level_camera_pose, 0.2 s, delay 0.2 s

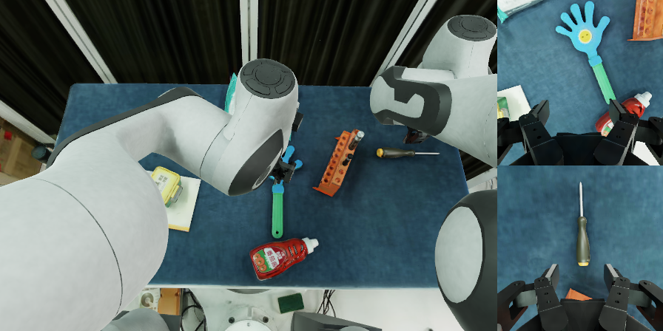R 396 710 387, 14 99 -1, -1 -1 -100, 55. L 27 657 250, 1 100 0, 90 0 -44, 72. Camera 866, 0 93 37, 100 0 0
R599678347514599499499499400055 L507664312501600500590500456072

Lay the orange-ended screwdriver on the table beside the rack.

done
